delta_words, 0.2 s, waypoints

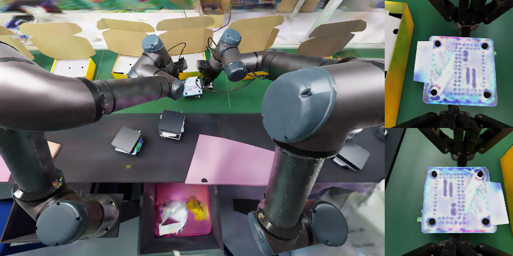R 58 721 546, -30 95 -4, -13 1 99, 0. L -66 724 541, 29 96 4, 15 -1 -99, 0. Camera 750, 0 92 39, 100 0 0

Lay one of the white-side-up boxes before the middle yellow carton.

R right 1 down 6 away 5 tipaway 0 close 1 L right 7 down 4 away 6 tipright 1 close 1
